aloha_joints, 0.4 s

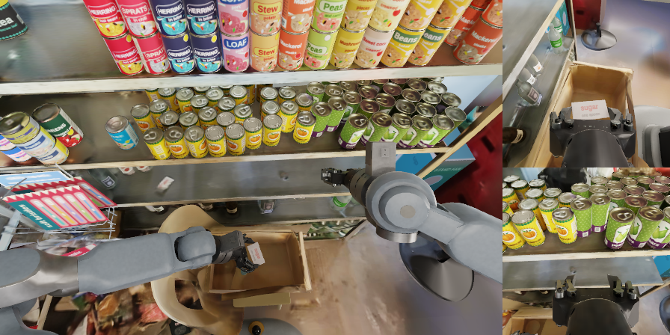R joints 58 24 -75 124 151 -24 71, 509 -236 599, 63 -3 -77, -5 -100 -1, 65. L joints -20 -46 83 -111 -63 32 7, 368 -16 290, 9 -53 -84, -98 -17 0, 75. Camera 179 15 1193, 51 -3 -86, -6 -100 0
[-0.342, -0.796, 1.451, -1.932, -1.103, 0.556, 0.122, 0.73, 1.019, 0.422, -1.316, 2.166, 2.636, -0.421, 1.239, 0.63]

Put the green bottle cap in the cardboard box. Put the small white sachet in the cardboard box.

[-0.386, -0.810, 1.501, -1.930, -1.125, 0.535, 0.109, 0.62, 1.092, 0.578, -1.288, 1.935, 2.754, -0.278, 1.453, 0.64]
